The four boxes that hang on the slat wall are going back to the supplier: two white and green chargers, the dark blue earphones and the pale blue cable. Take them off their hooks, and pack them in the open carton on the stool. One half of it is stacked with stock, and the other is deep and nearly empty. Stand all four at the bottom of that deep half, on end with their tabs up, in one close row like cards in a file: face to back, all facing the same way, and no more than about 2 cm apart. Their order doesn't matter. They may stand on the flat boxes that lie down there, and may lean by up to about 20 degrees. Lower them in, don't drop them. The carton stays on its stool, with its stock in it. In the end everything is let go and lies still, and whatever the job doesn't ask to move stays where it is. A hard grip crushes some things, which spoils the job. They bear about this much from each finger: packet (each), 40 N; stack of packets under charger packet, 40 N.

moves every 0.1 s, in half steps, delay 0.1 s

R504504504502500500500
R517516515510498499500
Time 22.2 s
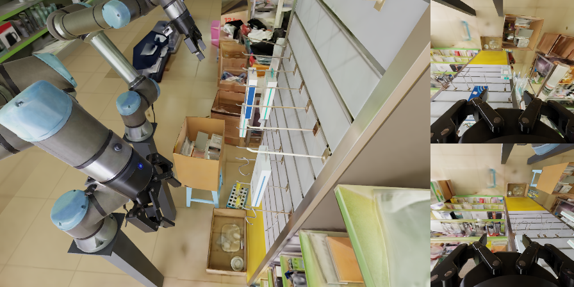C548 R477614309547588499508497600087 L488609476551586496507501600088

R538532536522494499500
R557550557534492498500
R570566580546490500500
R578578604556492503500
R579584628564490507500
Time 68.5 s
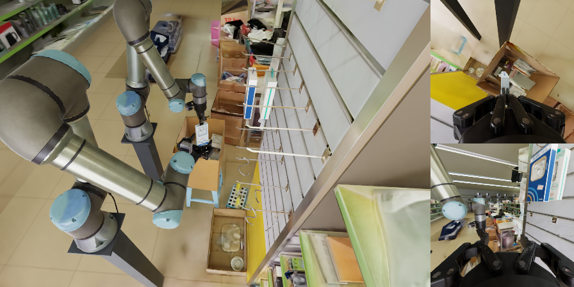C548 R486676420540514591592501460080 L473734504500600500461500592003

L422534538500516500498
L435526529500514502498
L453518519500510502498
L471512512
L484506505
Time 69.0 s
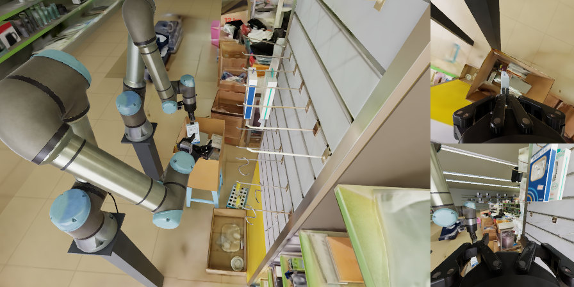C548 R486676420540514591592501460080 L460740511500600500470500596003

L494502502
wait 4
L502504500
L514514499500504500498
L532532498500508500498
L548552495500514500498
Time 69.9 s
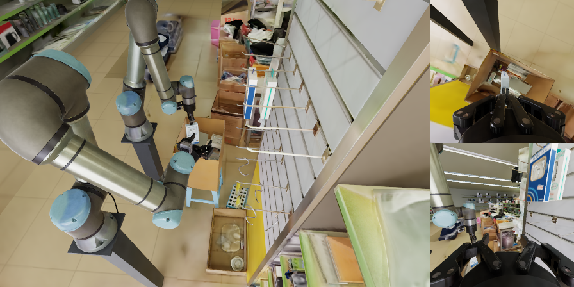C548 R486676420540514591592501460080 L462742511500600500472500596003

L558572493500516500498
L562592491500518500498
L563612487500520500498
L555630483500522500498
L545644480500524500498
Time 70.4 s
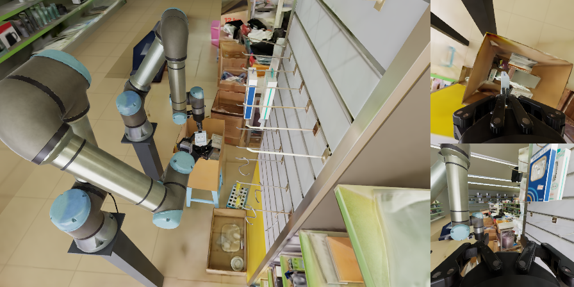C548 R486676420540514591592501460080 L476763509500600500486500599003

L529654478500524500498
L515660477500524502498
L497660476500522502498
L481656477500522502498
L467644478498520500498
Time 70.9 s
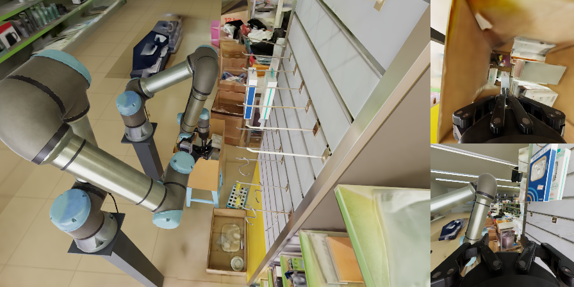C548 R486676420540514591592501460080 L479795504500600500503500600003

L461626482498518500498
L461602484500514500498
L465576490500510500498
L476546493500506500498
L488522497
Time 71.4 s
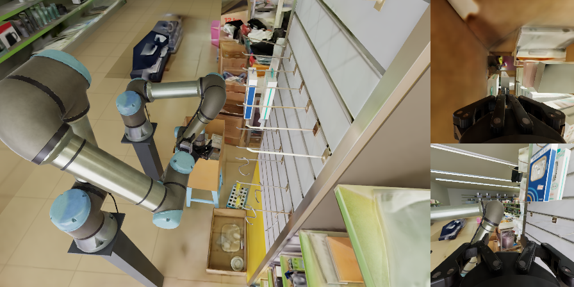C548 R486676420540514591592501460080 L472819501500600500514500599003

L496506498
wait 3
R508496500
R534482498504500498500
R568462498508500496500
R600442499514500493500
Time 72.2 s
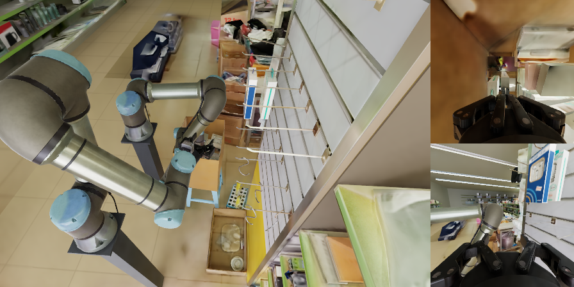C548 R490674420540512591591500460080 L471821501500600500515500599003

R620424502516498493500
R630410501520496493500
R630400503518494493500
R620396504518492495500
R608398506514490495500
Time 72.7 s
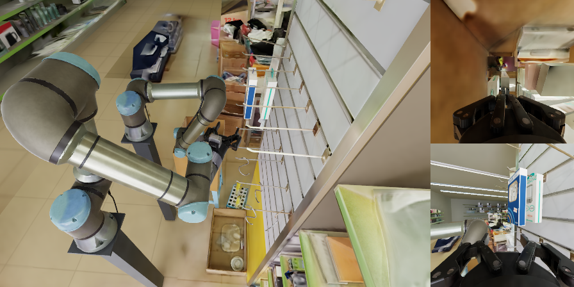C548 R520652420538497593593500462080 L471821501500600500515500599003

R589410507514490495500
R566430507510492495500
R538456504506494498500
R518480501
R504496500
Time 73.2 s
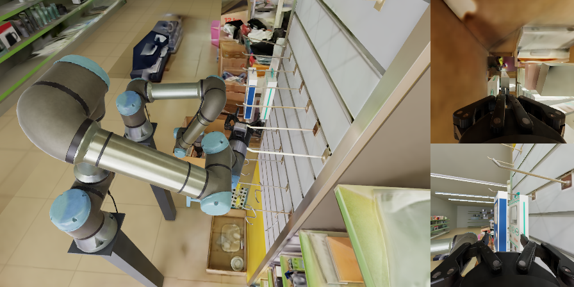C548 R533638421532490594595500468080 L471821501500600500515500599003

hold
hold
hold
R503502510500500500477 L508504498
R505500520500500500477 L518508493
R508498530500500500477 L524512491
